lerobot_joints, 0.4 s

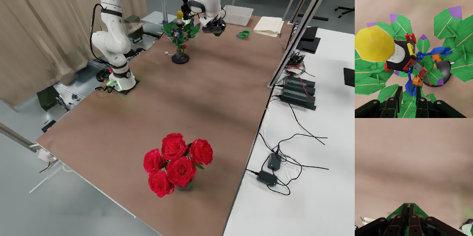R joints -84 -31 112 -104 67 121 80, 494 -15 296, 2 55 -84, -98 -18 -13, 8. L joints -30 -31 -38 -149 -41 148 86, 207 56 318, 15 -48 -86, -82 43 -38, 24. Camera 859 -1159 866, -32 51 -80, 86 50 -3
{"right_j1.pos": -84.1, "right_j2.pos": -30.6, "right_j3.pos": 112.4, "right_j4.pos": -103.5, "right_j5.pos": 67.0, "right_j6.pos": 120.8, "right_j7.pos": 79.9, "right_grip.pos": 9, "left_j1.pos": -29.7, "left_j2.pos": -31.0, "left_j3.pos": -37.8, "left_j4.pos": -148.7, "left_j5.pos": -41.0, "left_j6.pos": 148.2, "left_j7.pos": 85.5, "left_grip.pos": 27}

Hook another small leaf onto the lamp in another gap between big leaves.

{"right_j1.pos": -84.1, "right_j2.pos": -30.6, "right_j3.pos": 112.5, "right_j4.pos": -103.5, "right_j5.pos": 67.0, "right_j6.pos": 120.8, "right_j7.pos": 80.1, "right_grip.pos": 0, "left_j1.pos": -27.1, "left_j2.pos": -31.6, "left_j3.pos": -36.7, "left_j4.pos": -146.6, "left_j5.pos": -42.4, "left_j6.pos": 144.7, "left_j7.pos": 78.8, "left_grip.pos": 27}
